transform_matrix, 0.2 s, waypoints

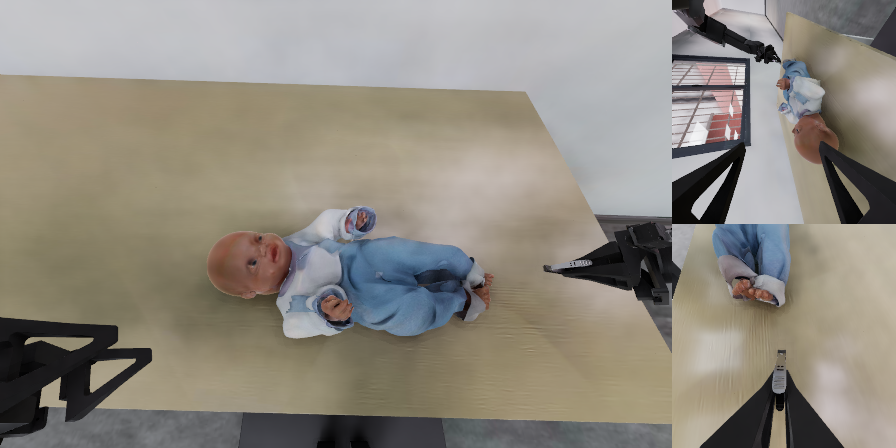R 361 -370 60, 15 68 -72, 98 -20 2, 9. L 237 233 184, 38 -89 -25, -13 21 -97, 85. Base. Camera 217 24 465, 50 -1 -87, -1 -100 1
right matrix: 0.129 0.980 0.149 0.361 0.710 -0.196 0.677 -0.370 0.693 0.018 -0.721 0.060; gripper: 0.009
left matrix: -0.917 -0.134 0.376 0.237 -0.397 0.213 -0.893 0.233 0.040 -0.968 -0.249 0.184; gripper: 0.085
base: 0.000 0.000 0.000

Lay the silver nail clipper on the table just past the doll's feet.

right matrix: 0.109 0.987 0.121 0.365 0.701 -0.163 0.694 -0.341 0.705 0.009 -0.709 0.059; gripper: 0.004
left matrix: -0.915 -0.138 0.379 0.237 -0.400 0.203 -0.894 0.233 0.046 -0.969 -0.241 0.183; gripper: 0.086
base: 0.000 0.000 0.001
